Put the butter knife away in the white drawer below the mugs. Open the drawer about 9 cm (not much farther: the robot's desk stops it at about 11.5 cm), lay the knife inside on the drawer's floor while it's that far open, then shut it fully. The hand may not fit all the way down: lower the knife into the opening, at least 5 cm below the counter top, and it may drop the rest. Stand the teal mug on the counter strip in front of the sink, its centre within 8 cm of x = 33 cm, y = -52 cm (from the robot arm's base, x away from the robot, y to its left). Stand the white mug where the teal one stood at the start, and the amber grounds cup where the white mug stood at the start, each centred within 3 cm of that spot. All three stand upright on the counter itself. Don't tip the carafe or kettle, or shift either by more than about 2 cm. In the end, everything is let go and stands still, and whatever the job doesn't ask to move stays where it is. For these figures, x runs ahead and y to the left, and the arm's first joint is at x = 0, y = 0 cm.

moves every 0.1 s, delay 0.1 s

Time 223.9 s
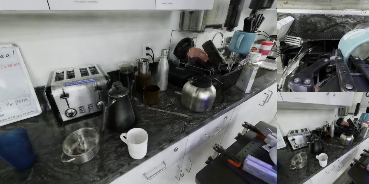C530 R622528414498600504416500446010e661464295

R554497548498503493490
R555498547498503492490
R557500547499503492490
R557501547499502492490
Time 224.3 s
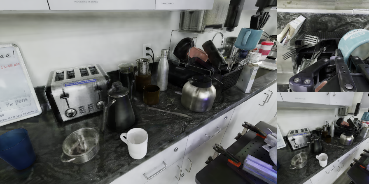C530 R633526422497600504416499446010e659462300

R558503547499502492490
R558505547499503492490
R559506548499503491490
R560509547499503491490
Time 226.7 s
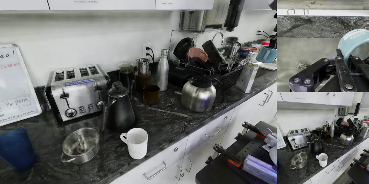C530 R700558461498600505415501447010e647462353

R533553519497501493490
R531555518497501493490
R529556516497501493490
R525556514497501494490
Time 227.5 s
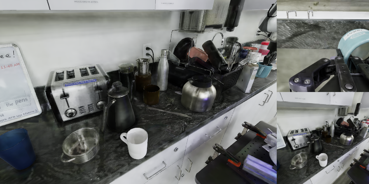C530 R707584466499600505415502448010e646470370

R517527506498500495490
R516525505498500495490
R516524504498500495490
R517524504498500495490
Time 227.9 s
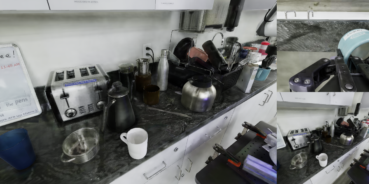C530 R707588467500600504415502448010e647472373

R516525503498500495490
R516525503498500495490
R516525502498500495490
R516524502498500495490
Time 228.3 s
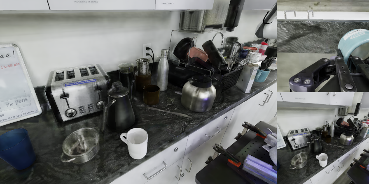C530 R707591467500600505415502448010e647473374

R515521502498500495490
R515518501498500495490
R515516501498500496490
R515515501498500496490
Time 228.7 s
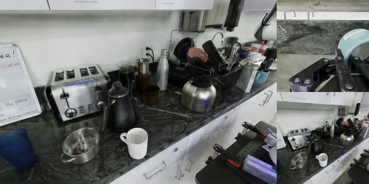C530 R708593467500600505415503448010e647474375

R515515501498500496490
R515515501498500495490
R513513501498500496490
R510510502498500496490
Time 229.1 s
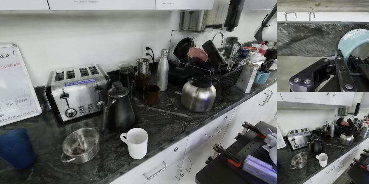C530 R709595467502600505415504448010e647475376

R507505502498500498490
R505499503
R503499500
R501499498
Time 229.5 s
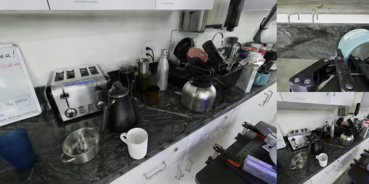C530 R711597468504600504415505448010e647477378

R500499496
R499499496
R499499496
R499499497
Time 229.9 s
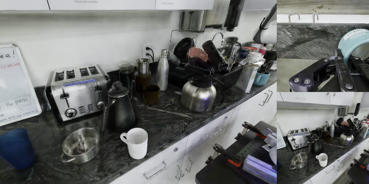C530 R711597468504600504415505448010e647477379

R500499497
R500498498
R500498499
hold
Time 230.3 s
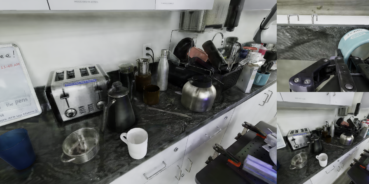C530 R711597468504600503415504448010e647477379

hold
hold
R499499501501500499522
R499499503501500500522
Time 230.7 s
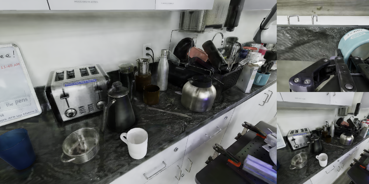C530 R712597467504600502415504448010e647477379

R499498503501500500522
R499499501500500500510
R498483499
R498466497
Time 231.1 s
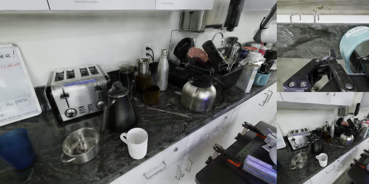C530 R712596469504600503415505448032e647476378

R493447495
R488433492
R475433481
R465437472
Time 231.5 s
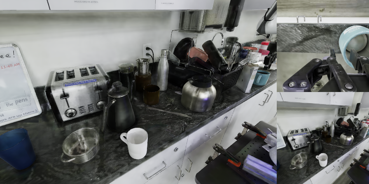C530 R713581468506600501415506448032e647472373

R458454466501498503500
R453470462501498504500
R452481461501498504500
R452489460501498504500
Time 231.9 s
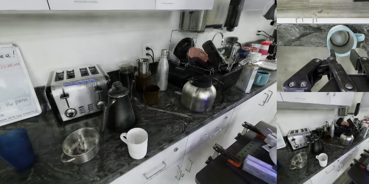C530 R705564462507600501415506449032e647464358

R451492460501497504500
R450492460502497504500
R449493460502497504500
R447494460502497504500
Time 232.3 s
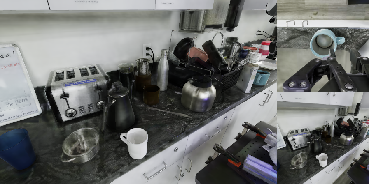C530 R696560452507600500415506448032e649459343

R446494460502497504500
R446495460502496504500
R447496460502496504500
R448497460502496503500
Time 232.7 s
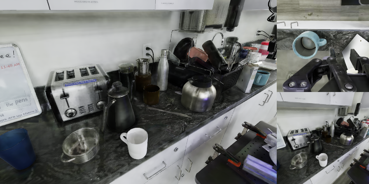C530 R685557442505600500415504448032e652457329

R449499460502497503500
R449500459502497503500
R451500459502497503500
R452501459502496502500
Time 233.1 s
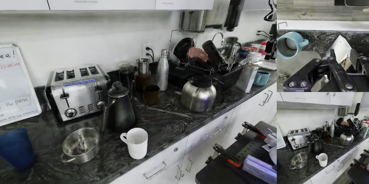C530 R673556432504600499415503447032e655458316

R453501459502496502500
R454501459502497502500
R454502459502497502500
R454502459502497501500
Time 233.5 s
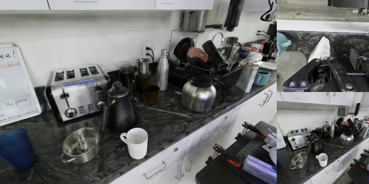C530 R661555422502600499416501446032e657460304

R454503459502497501500
R454503460502497501500
R453503461502497502500
R452504461502497503500
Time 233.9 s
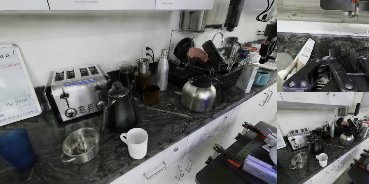C530 R650554413503600499417502445032e658464294

R448504462502497504500
R445505462501497505500
R443505462501497506500
R443505462501497506500
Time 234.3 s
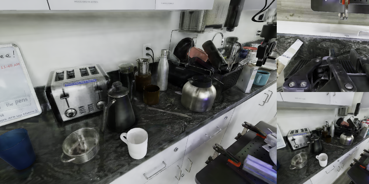C530 R639554404505600499418503443032e660468286

R444505463501497505500
R445506463501497505500
R445506463500497505500
R446507463500498505500
